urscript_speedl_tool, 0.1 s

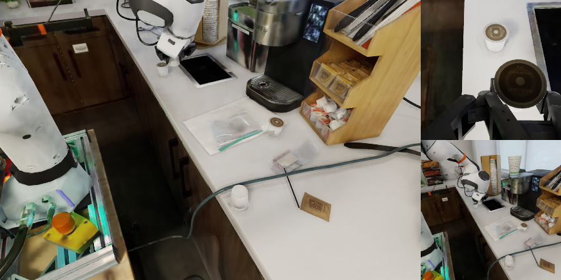R -134 367 834, -26 74 62, 92 0 39, 41. Camera 483, 0 67 74, 100 0 0

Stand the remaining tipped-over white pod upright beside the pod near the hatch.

speedl(in_tool([-0.020, 0.002, 0.152, 0.12, 0.20, -0.12]), a=5)
rq_move(249)
